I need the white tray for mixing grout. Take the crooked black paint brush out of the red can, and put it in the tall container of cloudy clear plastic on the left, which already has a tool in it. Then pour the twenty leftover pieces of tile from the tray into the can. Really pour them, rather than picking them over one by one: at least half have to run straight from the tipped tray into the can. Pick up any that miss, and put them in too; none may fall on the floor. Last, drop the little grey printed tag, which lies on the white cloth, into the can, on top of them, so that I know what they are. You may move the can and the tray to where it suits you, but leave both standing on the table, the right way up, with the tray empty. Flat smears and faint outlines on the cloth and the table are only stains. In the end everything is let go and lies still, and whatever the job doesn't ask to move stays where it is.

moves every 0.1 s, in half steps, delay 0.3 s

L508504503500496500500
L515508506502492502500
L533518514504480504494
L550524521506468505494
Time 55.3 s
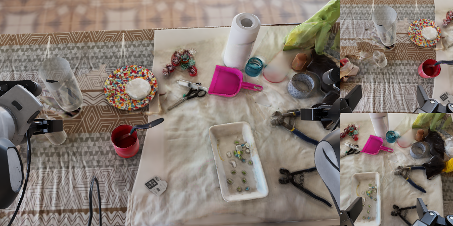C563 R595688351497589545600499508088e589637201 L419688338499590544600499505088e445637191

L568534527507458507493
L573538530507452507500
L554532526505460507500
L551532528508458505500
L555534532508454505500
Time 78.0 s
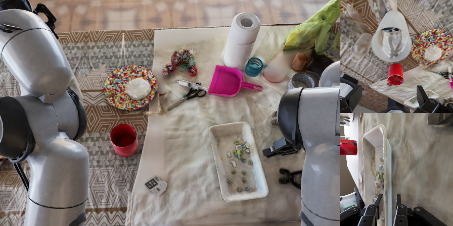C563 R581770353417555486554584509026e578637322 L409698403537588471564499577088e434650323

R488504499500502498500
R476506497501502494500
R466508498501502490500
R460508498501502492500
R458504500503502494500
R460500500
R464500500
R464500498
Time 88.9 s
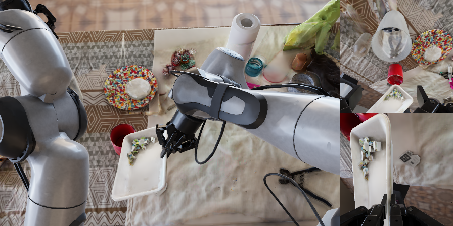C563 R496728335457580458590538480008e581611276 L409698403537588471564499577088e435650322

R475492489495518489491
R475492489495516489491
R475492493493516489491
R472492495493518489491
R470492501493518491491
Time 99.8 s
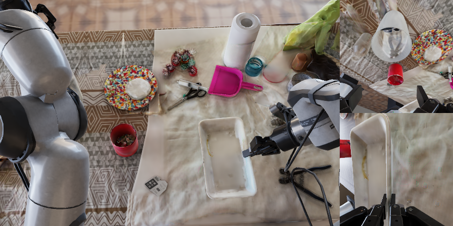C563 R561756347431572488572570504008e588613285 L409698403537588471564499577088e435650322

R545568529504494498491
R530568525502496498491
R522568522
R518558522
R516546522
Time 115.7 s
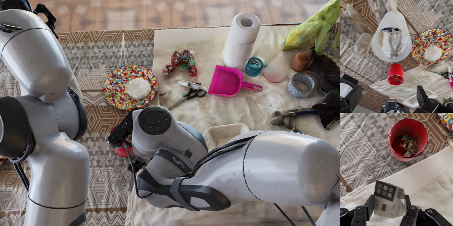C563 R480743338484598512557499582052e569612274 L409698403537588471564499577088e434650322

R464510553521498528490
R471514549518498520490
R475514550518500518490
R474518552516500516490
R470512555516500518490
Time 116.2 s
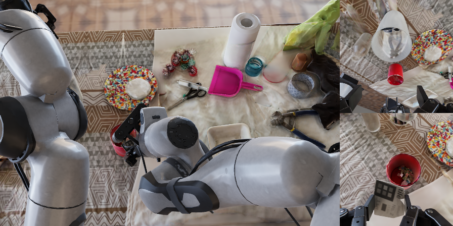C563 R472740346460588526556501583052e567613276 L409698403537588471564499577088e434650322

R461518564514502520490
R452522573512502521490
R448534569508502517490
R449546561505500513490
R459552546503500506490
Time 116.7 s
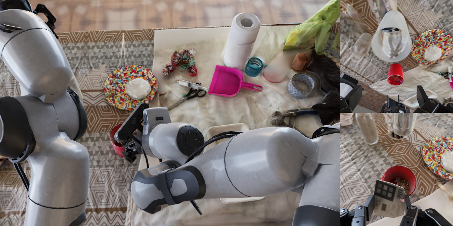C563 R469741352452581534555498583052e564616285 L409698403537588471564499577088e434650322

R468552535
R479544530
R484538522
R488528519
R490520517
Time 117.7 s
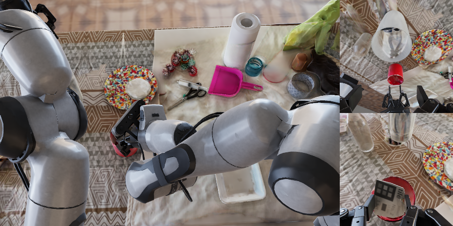C563 R463748359447578535556501583052e561625301 L409698403537588471564499577088e434650322

R495512510502500500512
R495508506
hold
R500496500
R502494498
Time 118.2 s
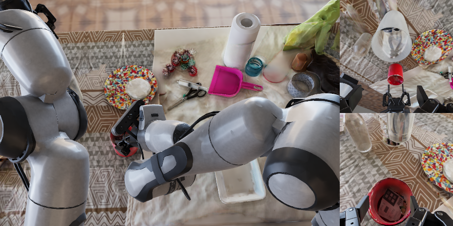C563 R462750361447577536556500583070e559626303 L409698403537588471564499577088e434650322

R502496498
R502496498
R502496498
R502496498
R504486496
R504476496
R509452493496500496500
R513432489493500491500
R524426482490500485500
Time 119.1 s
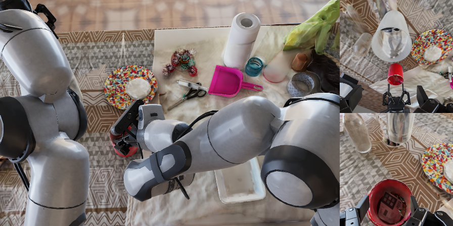C563 R461751361447577536556500583070e559627304 L409698403537588471564499577088e434650322

R524422478488502485500
R521418472487502487500
R519426468485504488500
R532422461480506482500
R549420459475506473500
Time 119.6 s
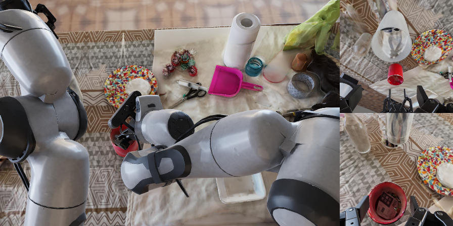C563 R463741362452581535554496584070e560620290 L409698403537588471564499577088e434650322

R559420460473508469500
R556418464475508471500
R543432470478506478500
R533452475484506482500
R522478482487504487500
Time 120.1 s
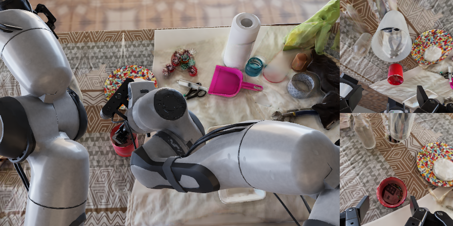C563 R467726358463589526554497584070e568613277 L409698403537588471564499577088e434650322

R516498486491504491500
R511506489493504493500
R509508491495504493500
R507508493494504495500
R507506493494504495500
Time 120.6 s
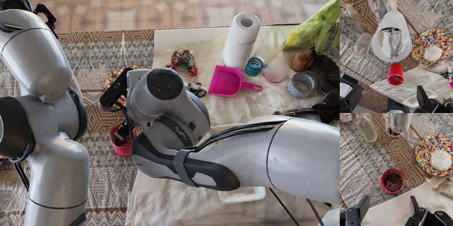C563 R471717355470593521554499584070e575611273 L409698403537588471564499577088e434650322

R505504494496504496500
R502502496
hold
hold
hold
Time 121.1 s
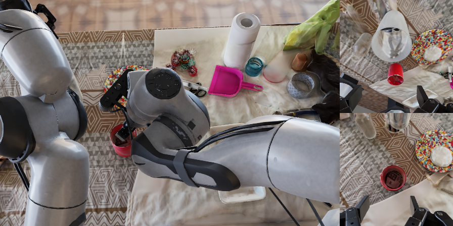C563 R472718354472594520556499583070e575611273 L409698403537588471564499577088e434650322

hold
hold
hold
hold
hold
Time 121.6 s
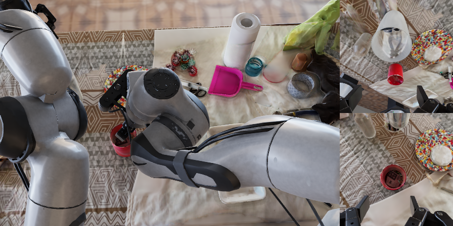C563 R472718354473594519556499583070e575611273 L409698403537588471564499577088e434650322

hold
hold
hold
hold
hold
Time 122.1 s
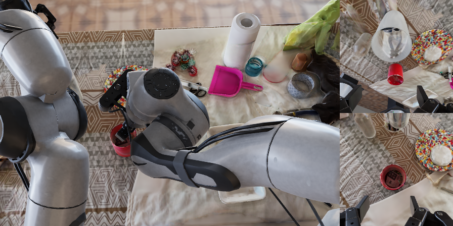C563 R472718354473594519556499583070e575611273 L409698403537588471564499577088e434650322

hold
hold
hold
hold
hold
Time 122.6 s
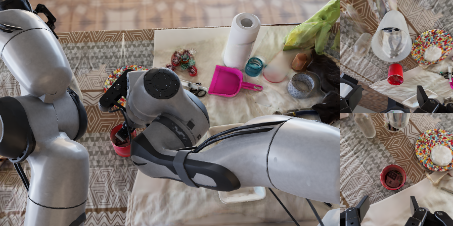C563 R472718354473594519556499583070e575611273 L409698403537588471564499577088e434650322

done
